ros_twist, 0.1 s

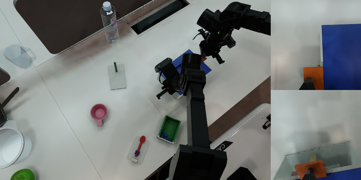R 392 -207 84, 1 1 -100, -97 23 -1, 0. L 373 14 84, 42 0 -91, 3 -100 1, 0. Camera 206 291 772, 30 -21 -93, -57 -82 0

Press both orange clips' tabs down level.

right_twist: {linear: {x: -0.033, y: 0.068, z: 0.177}, angular: {x: 0.06, y: -0.01, z: 0.17}}
right_gripper: {position: 0.015}
left_twist: {linear: {x: -0.057, y: 0.083, z: 0.128}, angular: {x: 0.08, y: 0.27, z: -0.29}}
left_gripper: {position: 0.015}
